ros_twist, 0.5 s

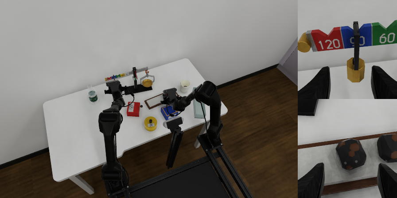R 373 -201 63, 77 -11 -62, -14 -99 0, 49. L 563 115 157, 96 -14 -26, -14 -99 0, 39. Camera -316 243 1181, 53 -23 -81, -40 -92 0

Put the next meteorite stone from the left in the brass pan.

right_twist: {linear: {x: 0.014, y: 0.000, z: -0.010}, angular: {x: 0.00, y: 0.00, z: 0.00}}
right_gripper: {position: 0.050}
left_twist: {linear: {x: 0.000, y: 0.000, z: 0.000}, angular: {x: 0.00, y: 0.00, z: 0.00}}
left_gripper: {position: 0.040}
